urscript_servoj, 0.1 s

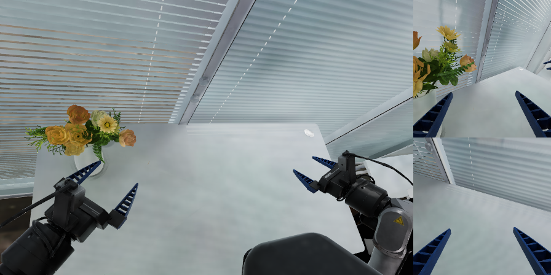R joints 16 -51 -58 -123 89 -80 67, 337 -418 219, 75 29 -60, 37 -93 2, 101. L joints 19 39 31 -144 -77 -46 -66, 337 185 275, 73 -68 -10, -65 -73 23, 101. Camera 163 200 856, 39 -37 -84, -18 -93 32
servoj([0.2718, -0.8889, -1.0086, -2.1522, 1.5454, -1.3937, 1.1731]) # right
rq_move(0) # right
servoj([0.3313, 0.6849, 0.5485, -2.5187, -1.3508, -0.8095, -1.1591]) # left
rq_move(0) # left

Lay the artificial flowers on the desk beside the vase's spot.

servoj([0.1930, 0.7982, 0.5368, -2.5730, -1.5729, -0.8907, -1.1101]) # left
